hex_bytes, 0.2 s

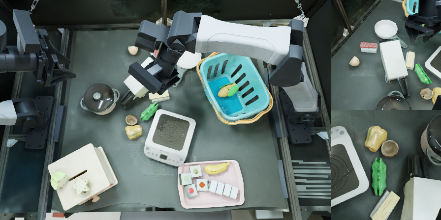R -23 630 278, -35 88 -32, -74 -6 67, 45. L -278 517 274, 71 61 36, 45 0 -89, 47. Camera 768, -1 96 28, 100 1 0

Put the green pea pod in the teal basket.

8068067F77FC7FE7F76668008008008008008005DD
